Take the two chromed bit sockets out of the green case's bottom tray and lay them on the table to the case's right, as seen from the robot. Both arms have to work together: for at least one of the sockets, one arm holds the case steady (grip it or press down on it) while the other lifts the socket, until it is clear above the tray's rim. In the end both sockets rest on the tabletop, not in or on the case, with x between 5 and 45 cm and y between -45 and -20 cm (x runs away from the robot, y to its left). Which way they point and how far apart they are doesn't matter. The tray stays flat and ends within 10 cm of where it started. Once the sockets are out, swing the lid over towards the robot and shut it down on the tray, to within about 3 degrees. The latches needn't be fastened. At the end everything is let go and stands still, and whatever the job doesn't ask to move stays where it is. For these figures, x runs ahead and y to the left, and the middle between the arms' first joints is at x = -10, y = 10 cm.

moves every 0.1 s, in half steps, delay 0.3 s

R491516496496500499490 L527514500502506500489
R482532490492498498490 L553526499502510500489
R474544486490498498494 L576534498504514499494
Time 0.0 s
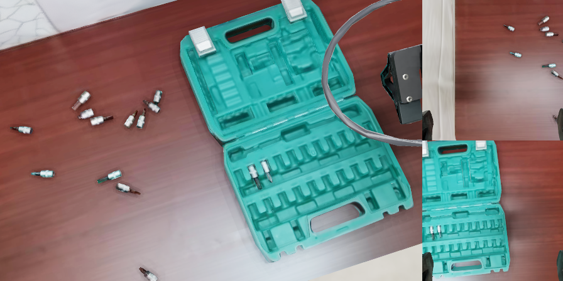C575 R556615303489589543596499527098 L423614261485588545596501529098

R471544483491500496490 L580528499508514500488
R473538484495502497490 L575526502510510500488
R475534484497502497494 L571528503510510502494
R477536483497504497489 L571530505508508502489
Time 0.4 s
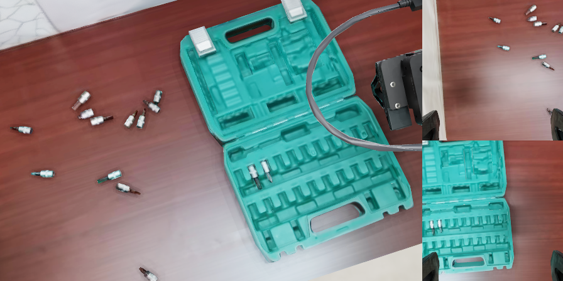C575 R552622301489593536595500530084 L434620260491588546598500519083

R475536484495504497490 L568530507508508500488
R475538484494504499495 L568530507510506500493
R474538486494504499489 L568530507510506500488
R477540485492504498489 L568530507510506500489
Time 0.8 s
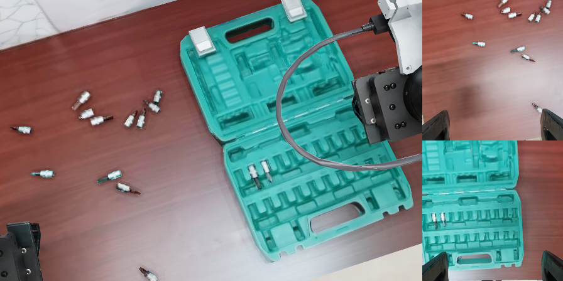C575 R548629299490594532595499531072 L447625260495588548600500510069

R475538484495502497494 L566528508511504498494
R474540486493502496490 L566530508511504498488
R474542486493502496490 L570528509511504498488
R476544487491504496494 L570528509513504499494
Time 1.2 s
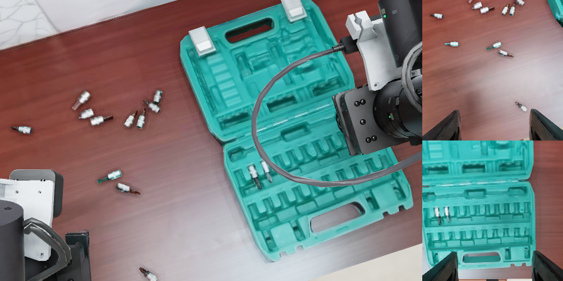C575 R542637296491596526595500532059 L461633259501587549600500499054

R476548487489504495489 L569528511513504499488
R474550486489502495490 L569530511513504499488
R474550486489502495495 L569530513511504498493
R474550486489502495489 L573532514511506498489
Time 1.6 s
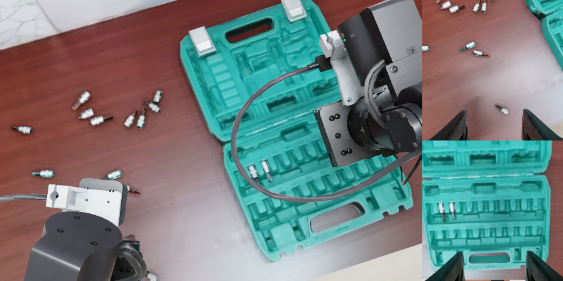C575 R538644294493597521594500533044 L474639259506586551599500490038

R474550488489502495489 L573532514511506498489
R476550487489502495494 L575532512511506498494
R476552487489502495490 L575532514511506498488
R476552487489502495490 L577532515511506496488
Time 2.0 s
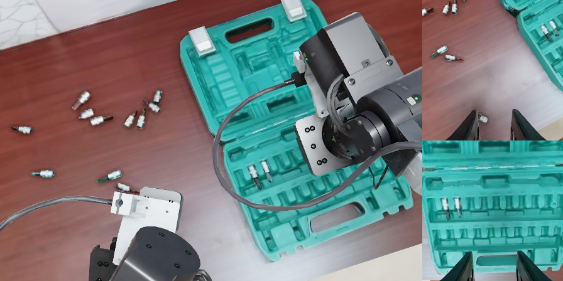C575 R533652291494599515594500534029 L487646258510585552598500481021

R474552486489502495494 L575532514511508496494
R474552486489502495500 L575534512511508496491
R476552487489502495500 L577536513511510496491
R476554487486502497500 L577538513511510496500
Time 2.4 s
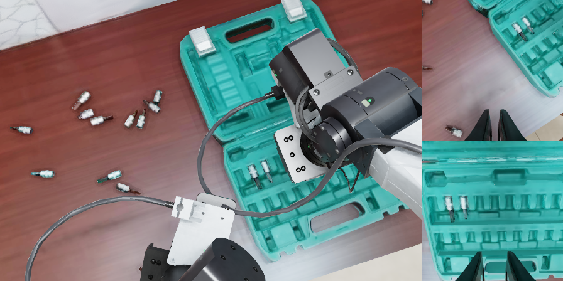C575 R529660290497599510594500535019 L500652258514584553596500474009

R477554485486502497500 L574544516509510496500
R475554484486502497500 L571546520511510496500
R477550483486500497500 L565546520511510496500
R483536486488500497500 L548530516509508496500
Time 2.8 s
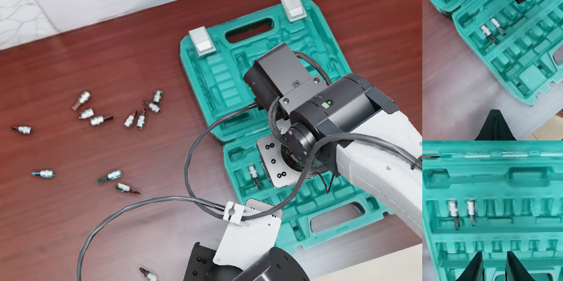C575 R525669289499600505594499535019 L512660259519583553594500466000

R491522486492502500500 L537526516509508496500
R497510487494502501500 L529524517509508498500
R501504486494502499500 L526532514506510499500
R501502486494502499500 L523532509506510501500
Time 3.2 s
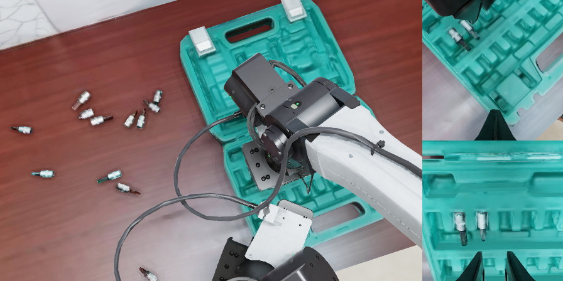C575 R522675289500600502593499536019 L520667261523581554592500462000

R501502486492500498500 L521526507504508499500
R501502486492500498500 L519520506504508499500
R503502486494500499500 L518518504504508499500
R505502489494500499500 L516520503502508500500
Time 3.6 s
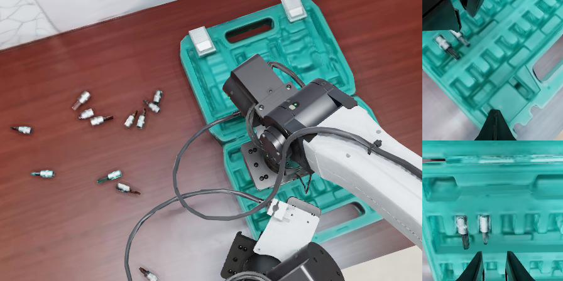C575 R522675289499600502594500535019 L522671262524580555591500459000

R504502493 L514520501502506500500
R503502495 L514520501502506500500
R503502497 L511514498
L507510497
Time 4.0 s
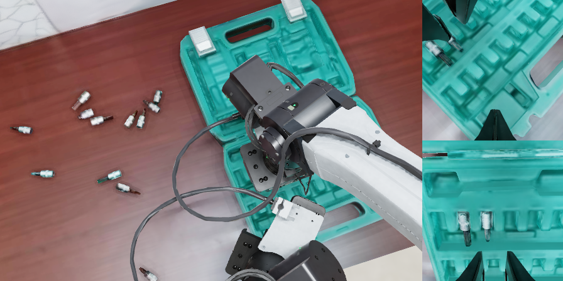C575 R522675287499600500593501535019 L524674263526579555590500457000

L505508497
L503508497
L503508497
L501508494
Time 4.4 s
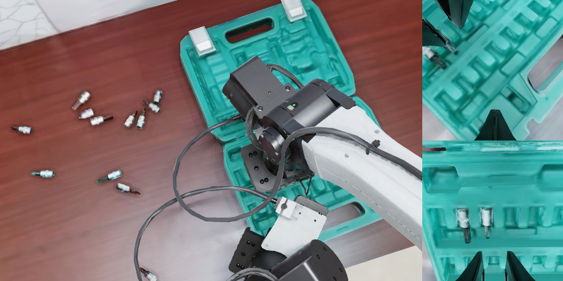C575 R522675287500600499593501535019 L525674264527578556590500457000

L501508494
L501506496
hold
hold
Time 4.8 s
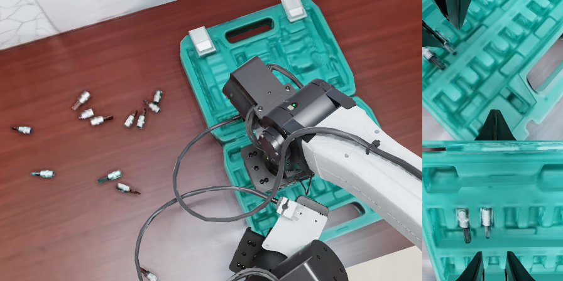C575 R522675287500600499593501535019 L525675263527579556590501456000

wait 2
R495512497 L498518500
R492524492500502498500 L497532497498500500500
R489524494 L497532497
R488522499 L497526495
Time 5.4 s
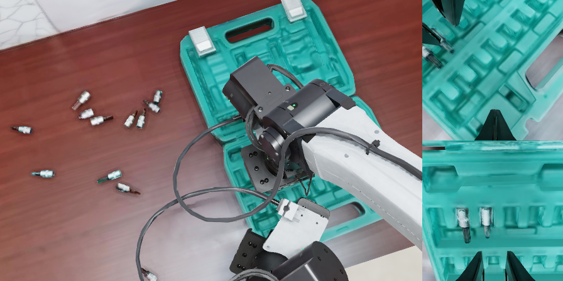C575 R522676287500600499593501535019 L525676263527579555589501455000

R490518508506502501500 L501514496
R494518509506502501500 L497518493
R494520509 L495516493
R492518508 L492516490
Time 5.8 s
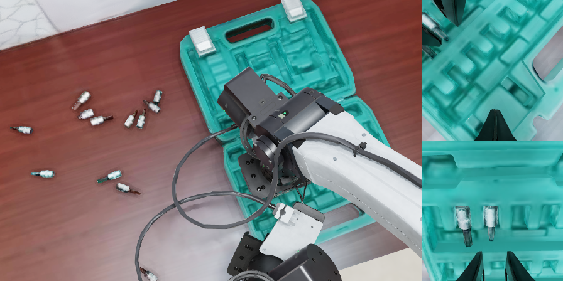C575 R522680285501600497594500535019 L525680262527579555589500455000

R492518508 L490516490495500505500
R494518507 L490516490495500505500
R495516505 L490516490495500505500
R497510503 L490518490495500505500
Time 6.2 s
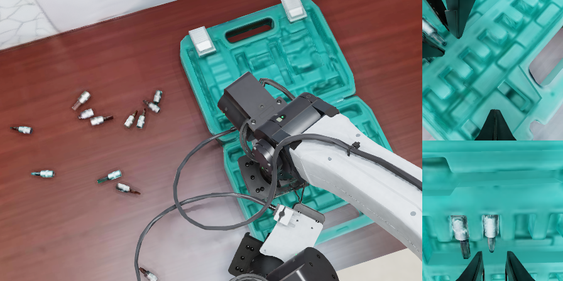C575 R521683285501600498594500535019 L526680263529577557589499455000

R498506502 L490516490495500505500
L490516490494500507500
L490516490494500507500
L490516490494500507500
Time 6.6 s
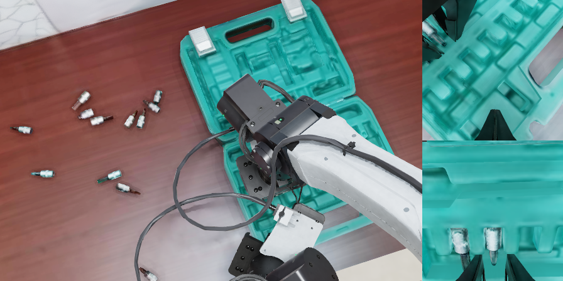C575 R521685285500600499594500535019 L526680263529577557589499455000

L490516492494500507500
L490514492495500505500
L491514494495500505500
L491514494495500505500
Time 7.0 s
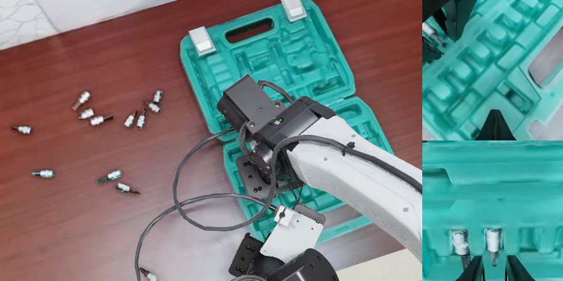C575 R521685285500600499594500535019 L526680263529577557589500455000

L491512494495500505500
L491514494495500505500
L491512494495500505500
L491512494495500505500
L491512494495500505500
L491514494495500505500
L491514494495500505500
L492518488495500505504
L491524484495500505500
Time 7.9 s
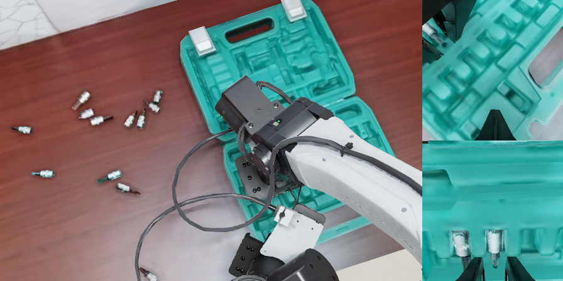C575 R521685286500600499594500535019 L526680263529577557589500455000

R500498500500500500494 L491524484495500505500
R500498500500500500494 L491524486493500505500
R500498500500500500491 L491524486493502505500
R500500500500500500492 L491524486491502504500
R500500500500500500494 L491524486491502504500
L491524484490502506500
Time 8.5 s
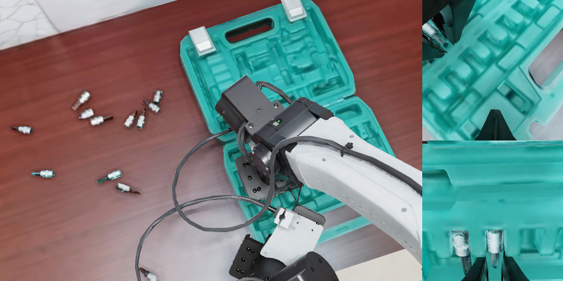C575 R521685286500600499594500535010 L526680263529576559590500456000

L491524484490502506500
L491524486490502506500
L491524484490502506500
R500482500 L491524484490502506500
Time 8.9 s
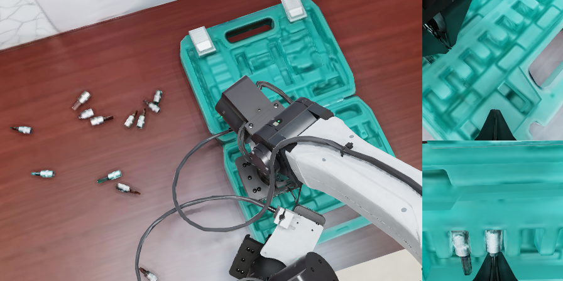C575 R521685286501600499594500535003 L526680263529576559590500456000

R500466500 L491524484490502506500
R500464500 L491524484490502506500
R500456500 L491524486490504506500
R497452503 L491524486490504506500
R497448503 L491524484490504506500
R494450507505500505500 L491524484490504506500
R494454507505500505500 L491524484490504506500
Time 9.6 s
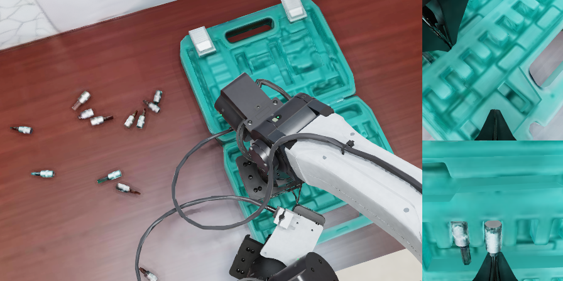C575 R521682285503600497594498535003 L526680263529576559590500456000

R492458508505500507500 L491524486490504506500
R492458508507500508500 L491524486490504506500
R492458510507500508500 L491524484490504506500
R490462510507500508500 L491524484490504506500
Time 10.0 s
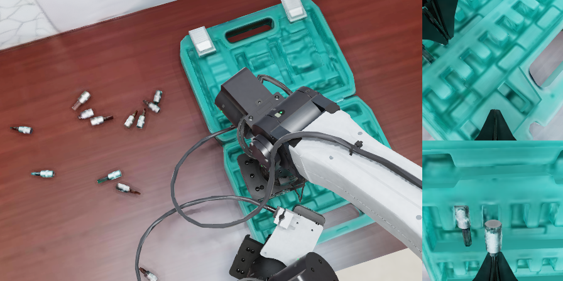C575 R522678284503600496594498535003 L526680263529576559590500456000

R489468512507500508500 L491524484490504506500
R492474510507500508500 L491524484490504506500
R492476510507500508500 L491524484490504506500
R489476512507500508500 L491524486490504506500
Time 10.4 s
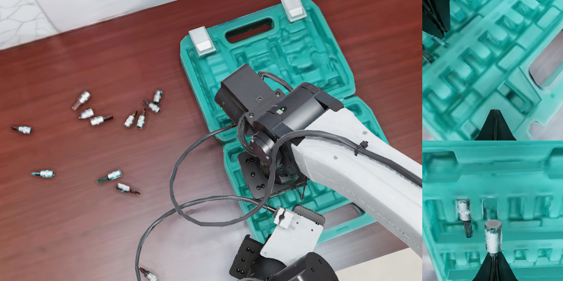C575 R522676284503600496594498535003 L526680263529576559590500456000

R489476512508500508500 L491524484490504506500
R489478512507500508500 L491524484490504506500
R494486507505500505500 L491524484490504506500
R495494503 L491524484490504506500
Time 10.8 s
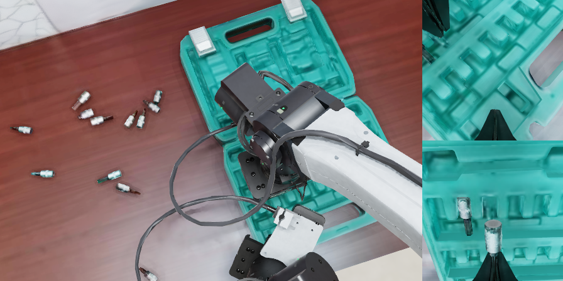C575 R522675285503600497594498535003 L526680263529576559590500456000

L491524484490504506500
L491524486490504506500
L491524484490504506500
L491524484490504506500
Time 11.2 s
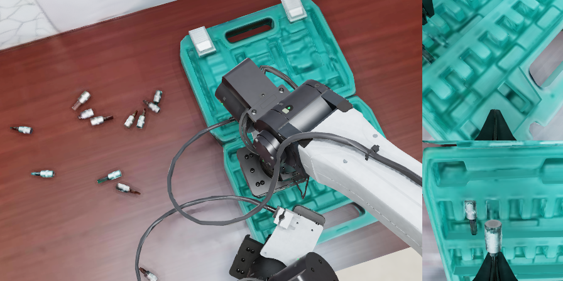C575 R521673286501600500594499535003 L526680263529576559590500456000

L491524484490504506500
R528502510 L491524484490504506500
R557502521 L491524484490504506500
R576502525 L491524484490504506500
R585504523 L491524484490504506500
R584508518498490500500 L491524484490504506500
R580510517496488499500 L491524486490504506500
R580510517497488497500 L491524484490504506500
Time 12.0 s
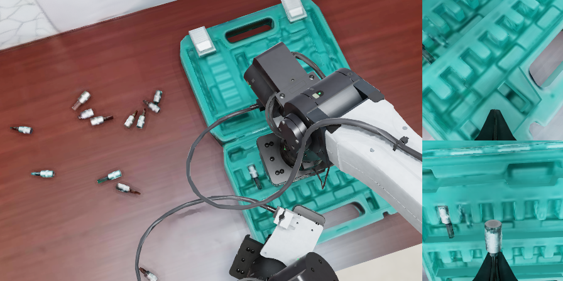C575 R530672290499600500595500531003 L526680263529576559590500456000

R580508517498488498500 L491524484490504506500
R578508517498488498500 L491524486490504506500
R580508517498488500500 L491524486490504506500
R582508520498488500500 L491524484490504506500
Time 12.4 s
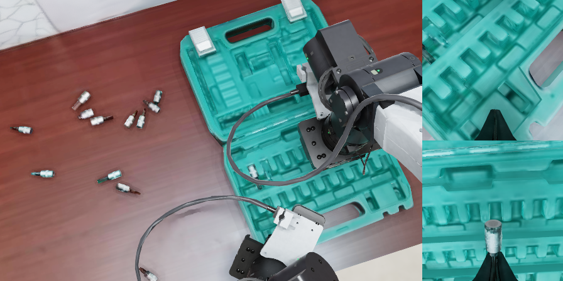C575 R544672295500600500595500531003 L526680263529576559590500456000

R577508521498488500500 L491524484490504506500
R578508527498488500500 L491524486490504506500
R577510531496488499500 L491524486490504506500
R576512529496488499500 L491524486490504506500
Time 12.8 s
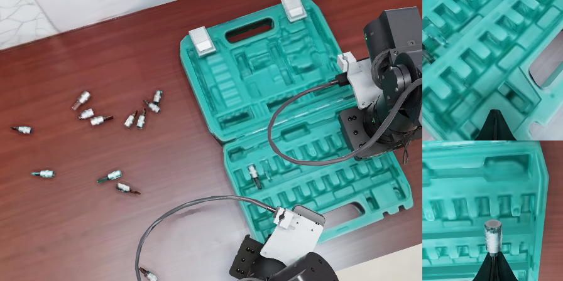C575 R558672298500600501595500530003 L526680263529576559590500456000

R576520527496488499500 L491524484490504506500
R576526527496488499500 L491524484490502506500
R574530528496490499500 L491524484490504506500
R551544521496490499500 L491524486490504506500
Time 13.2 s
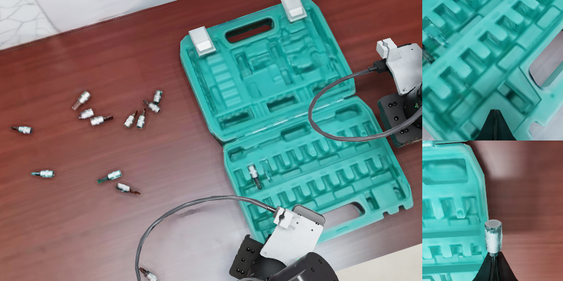C575 R571672302500600501595500531003 L526680263529576559590500456000

R530554515498490500500 L491524486490504506500
R513558507498492500500 L491524484490504506500
R508560502496494501500 L491524484490504506500
R504556499496494501500 L491524484490504506500
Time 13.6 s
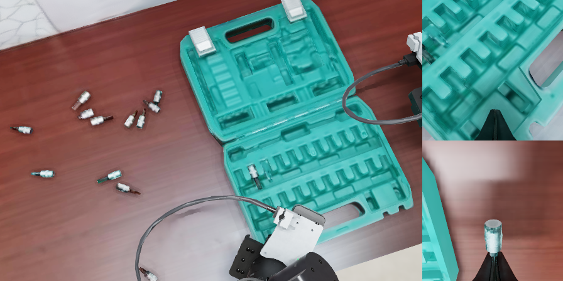C575 R580675306500600501595500532003 L526680263529576559590500456000

R504550499496496501500 L491524484490504506500
R505544495 L491524484490504506500
R504536493 L491524486490504506500
R502538490494498501500 L491524484490504506500
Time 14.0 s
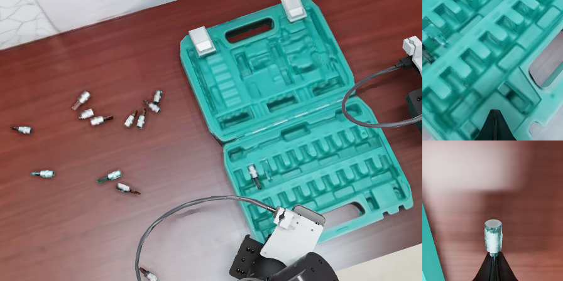C575 R581681307500600501594499534003 L526680263529576559590500456000

R500540490494498501500 L491524484490504506500
R501544488493498503500 L491524484490504506500
R501540488491498502500 L491524484490504506500
R501534488494498501500 L491524486490504506500
